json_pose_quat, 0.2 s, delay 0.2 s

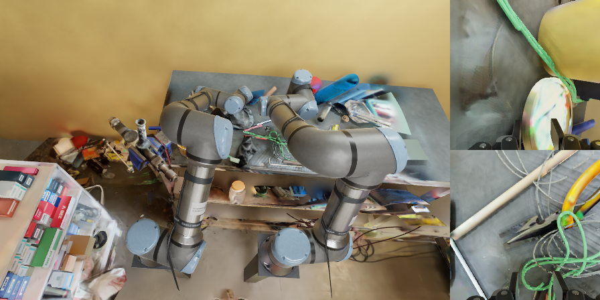R 594 -291 98, 0 0 -100, -100 2 0, 39. L 585 129 25, -25 71 -66, -22 62 75, 34. Camera -167 -18 1088, 51 1 -86, 6 -100 2
{"right": {"position": [0.594, -0.291, 0.098], "rotation": [0.000, -0.699, 0.716, 0.000], "gripper": 0.039}, "left": {"position": [0.585, 0.129, 0.025], "rotation": [0.070, 0.157, -0.897, -0.408], "gripper": 0.034}}

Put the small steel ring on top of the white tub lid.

{"left": {"rotation": [0.070, 0.158, -0.897, -0.408], "gripper": 0.000}}
